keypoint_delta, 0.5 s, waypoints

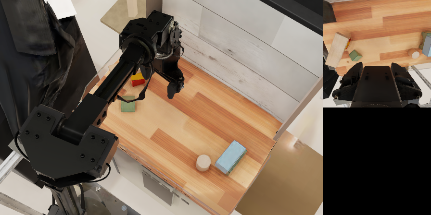R -1 728 338, 0 99 -15, 74 -11 -67, 56. Camera 870, 0 93 37, 100 0 0

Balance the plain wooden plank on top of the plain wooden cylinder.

R423523544521496545476508510
